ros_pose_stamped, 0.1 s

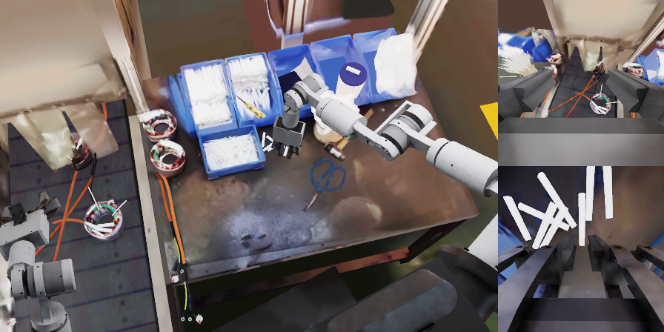R 668 -248 15, 0 -1 -100, -71 -71 0, 18. L 700 477 388, 76 0 -65, -3 -100 -3, 74. Base. Camera 108 181 1506, 35 -18 -92, -46 -89 0
right_pose: {position: {x: 0.6683, y: -0.2484, z: 0.0150}, orientation: {x: 0.924, y: -0.382, z: 0.002, w: 0.002}}
right_gripper: {position: 0.0179}
left_pose: {position: {x: 0.6998, y: 0.4774, z: 0.3876}, orientation: {x: -0.907, y: 0.019, z: -0.420, w: 0.008}}
left_gripper: {position: 0.0742}
base: {forward: 0.0000, left: 0.0000, turn_left: 0.000}

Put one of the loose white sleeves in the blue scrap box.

right_pose: {position: {x: 0.6682, y: -0.2476, z: 0.0160}, orientation: {x: 0.924, y: -0.382, z: 0.002, w: 0.002}}
right_gripper: {position: 0.0007}
left_pose: {position: {x: 0.6999, y: 0.4774, z: 0.3874}, orientation: {x: -0.907, y: 0.019, z: -0.420, w: 0.008}}
base: {forward: 0.0000, left: 0.0000, turn_left: 0.001}
